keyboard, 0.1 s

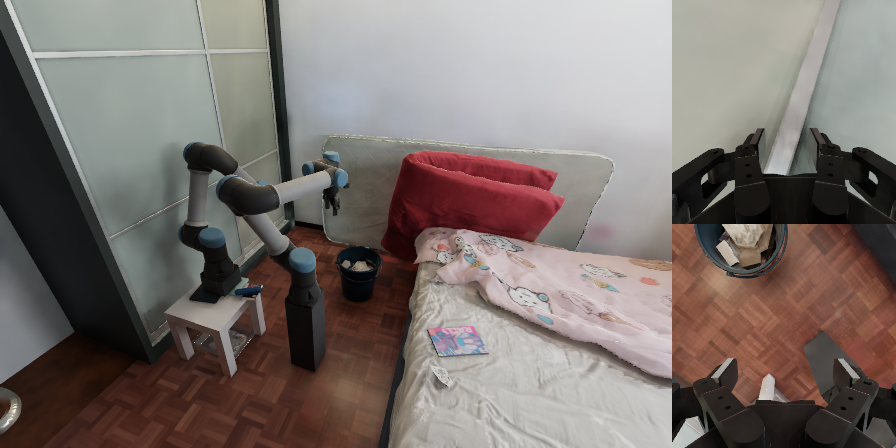R -25 735 1426, -1 100 -3, 44 -2 -90, 85. L -659 906 1901, -72 57 41, -26 32 -91, 40. Camera 1485, 0 49 87, 100 0 0

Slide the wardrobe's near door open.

L> a1 w1 x1
